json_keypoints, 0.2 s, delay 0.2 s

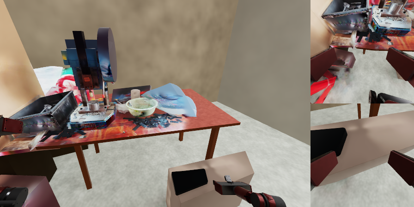R 631 -416 -272, 74 1 -67, 1 -100 -1, 92. L 520 569 174, 73 17 -66, 24 -97 1, 92. Base. Camera 80 1 505, 91 0 -41, 0 -100 1
{"right": {"points": [542.1, -417.6, -191.4, 630.6, -360.3, -271.3, 632.0, -471.8, -272.0]}, "left": {"points": [432.2, 548.6, 252.8, 533.3, 514.7, 174.4, 506.8, 623.4, 173.0]}, "base": [0.0, 0.0, 0.000]}

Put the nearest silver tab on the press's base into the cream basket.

{"right": {"points": [542.1, -417.6, -191.4, 630.6, -360.3, -271.4, 631.9, -471.8, -272.1]}, "left": {"points": [432.3, 548.3, 252.8, 533.4, 514.9, 174.5, 507.0, 622.6, 173.0]}, "base": [18.9, -5.6, -0.037]}
